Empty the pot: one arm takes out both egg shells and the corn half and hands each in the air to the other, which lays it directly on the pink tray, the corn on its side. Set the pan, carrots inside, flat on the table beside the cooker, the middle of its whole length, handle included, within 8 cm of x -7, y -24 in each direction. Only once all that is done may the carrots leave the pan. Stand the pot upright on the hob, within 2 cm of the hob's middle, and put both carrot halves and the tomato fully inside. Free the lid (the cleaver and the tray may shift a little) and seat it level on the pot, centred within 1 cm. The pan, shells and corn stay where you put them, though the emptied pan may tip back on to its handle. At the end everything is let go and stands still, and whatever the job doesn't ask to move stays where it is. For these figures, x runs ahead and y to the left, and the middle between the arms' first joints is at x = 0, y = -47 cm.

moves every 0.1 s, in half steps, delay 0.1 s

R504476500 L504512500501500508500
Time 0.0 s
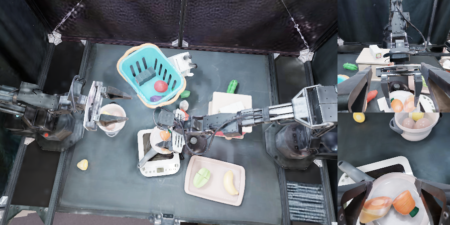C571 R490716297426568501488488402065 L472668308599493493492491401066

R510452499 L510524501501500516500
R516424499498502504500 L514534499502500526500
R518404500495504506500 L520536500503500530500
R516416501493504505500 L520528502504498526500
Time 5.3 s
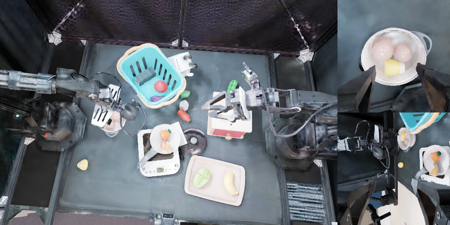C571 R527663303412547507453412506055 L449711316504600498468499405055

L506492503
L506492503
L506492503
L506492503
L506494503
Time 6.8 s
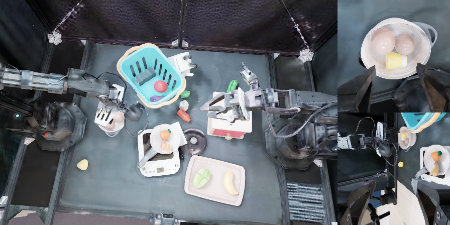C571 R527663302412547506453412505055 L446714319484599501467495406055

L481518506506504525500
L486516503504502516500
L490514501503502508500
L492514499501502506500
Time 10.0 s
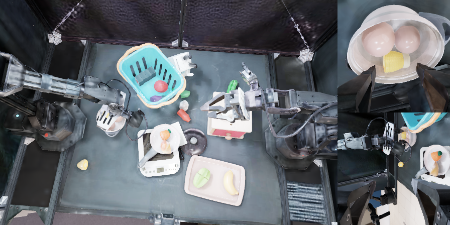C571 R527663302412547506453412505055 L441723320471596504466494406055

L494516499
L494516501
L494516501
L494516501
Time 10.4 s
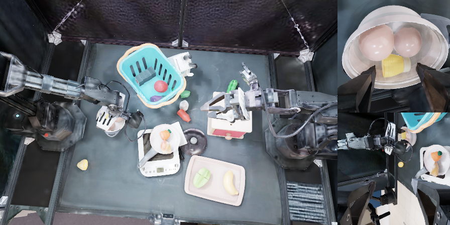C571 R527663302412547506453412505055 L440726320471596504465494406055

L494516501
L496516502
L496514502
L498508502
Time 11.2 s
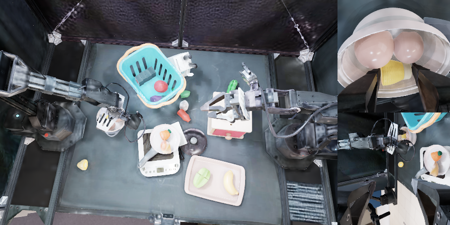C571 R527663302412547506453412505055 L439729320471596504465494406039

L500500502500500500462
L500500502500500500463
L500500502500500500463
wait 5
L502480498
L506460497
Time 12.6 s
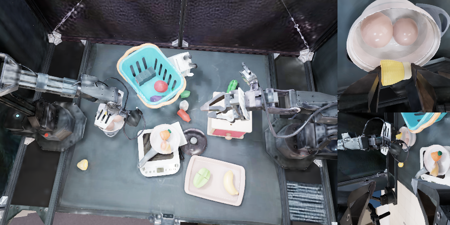C571 R527663302412547506453412505055 L441715320471596504466494406038

L594438483500494462490
L598456481498494460490
L576472485499496468490
L578474485499496466490
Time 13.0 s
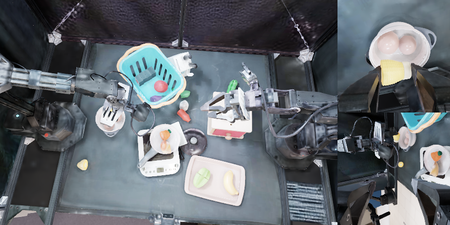C571 R527663302412547506453412505055 L454708318490599503469500405038

L586474484500494462490
L576474485499496468490
L578474485497496466490
L586472484497494464490
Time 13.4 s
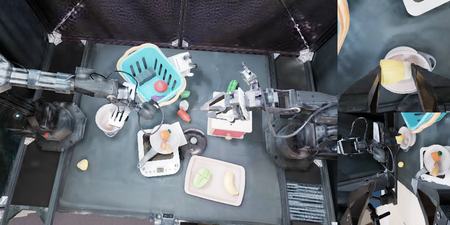C571 R527663302412547506453412505055 L465706317506600503473505404038

L576474485499496468490
L578472483499496466490
L586470482497494464490
L576470485497496468490
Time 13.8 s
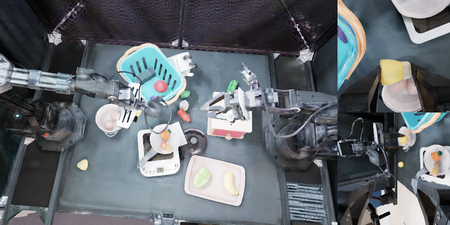C571 R527663302412547506453412505055 L476703315524597503478508403038

L576462483497498468490
L580454479495496463490
L570456480495496467490
L574444477493496463490
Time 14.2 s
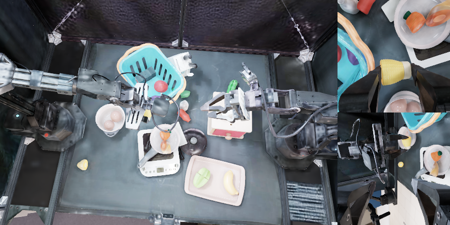C571 R527663302412547506453412505055 L487699313540592502482509402038

L585434474492496459490
L593422469490496453490
L595414467489496451490
L590406466486496453490
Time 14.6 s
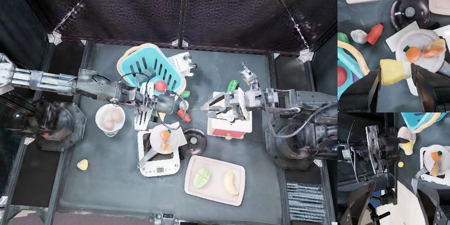C571 R527663302412547506453412505055 L499690309559581499488508401038

L584400464486496453490
L578398463484496452490
L574396463484498452490
L561406468488500459490
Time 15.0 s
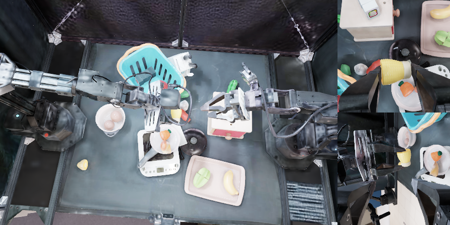C571 R527663302412547506453412505055 L511677305577564496493502400038

L551420473489500465490
L534442481492500477490
L521458486497502486490
L513468489499502492490
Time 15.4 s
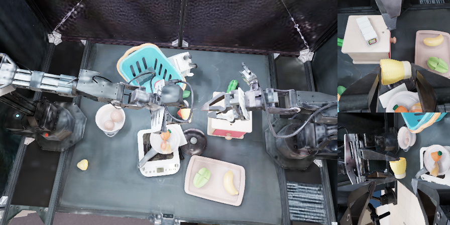C571 R527663302412547506453412505055 L517671303584555494494499400038

L509468489499502492490
L509470491499502492490
L509470491499502492490
L509470491499502492490
L509472491499502492490
L509470491499502492490
L509470491499502492490
L509472491499502492490
L509472491499502492490
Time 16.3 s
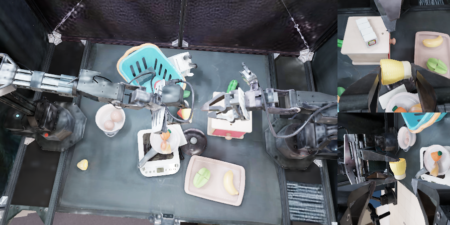C571 R527663302412547506453412505055 L517671302584554494494498400038

L509472491499502492490
L509474491501502492490
L509472491501502492490
L509472491501502492490
L507472491499502492490
L509472491499502494490
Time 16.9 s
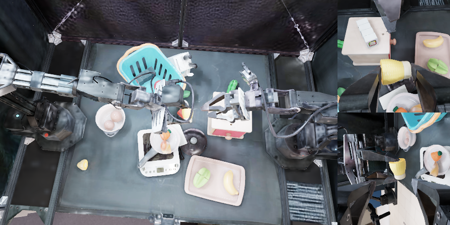C571 R527663302412547506453412505055 L517671303584554494494499400038

L507474491499502494490
L507474493499502494490
L509472493499502492490
L509470493499500492490
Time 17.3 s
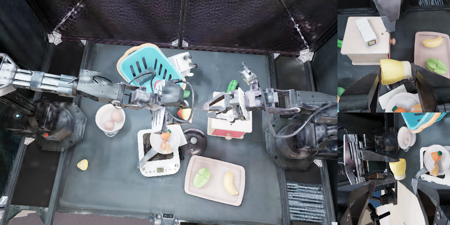C571 R527663302412547506453412505055 L517671302584554493494498400038

L509472493501502492490
L509472493501502492490
L509472491499502492490
L509472491499502492490
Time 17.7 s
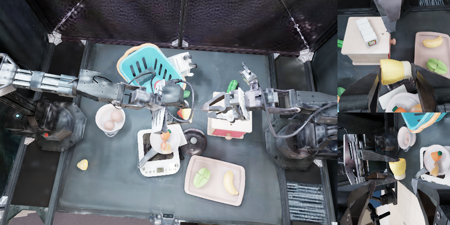C571 R527663302412547506453412505055 L517671302584554494494498400038

R488512501 L507472491499502492490
R474522504 L507472493499502492490
R461536506 L507472493499502494490
R459536506 L507472493501502492490
R472526503 L509474493501502492490
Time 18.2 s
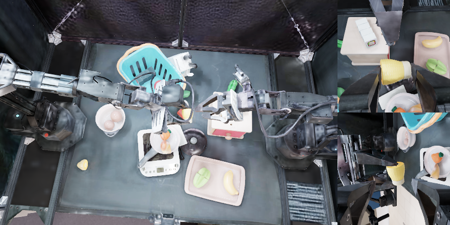C571 R521668303412547506453412505055 L517671302584554494494498400038

R476520502 L509472493501502492490
R476514504 L507472493499502494490
R476512502 L507472493499502494490
R482504500 L507472493499500492490
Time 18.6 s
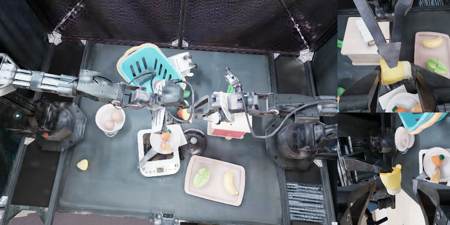C571 R517672304413548506452412505055 L517671302584554493493498400038

R484500501 L509472493499500492490
R484500501 L509470493501502492490
R484500503 L509472491499502492490
R484498501 L509472491499502492490
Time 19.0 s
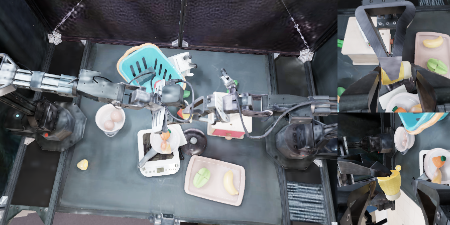C571 R514674304413548506452412505055 L517671303584554494494498400038

R484498499 L507472491499502492490
R490498501 L507472491499502492490
R495496506 L509472491501502492490
R497496506 L509472489501502492490
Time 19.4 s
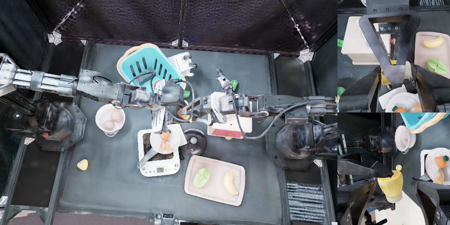C571 R512674303412548506452412505055 L517671303584554494494498400038

R498494504 L507472489499502492490
R500492504 L507472491499502492490
R500492504 L509474491499502492490
R499492506 L507474491499502494490
R499492506 L507472491499502492490
R500492504 L507472491499502492490
R500492504 L507474491499502494490
R500492504 L507474491499502494490
R499492506 L507474491499502494490
R500492504 L509472491501502492490
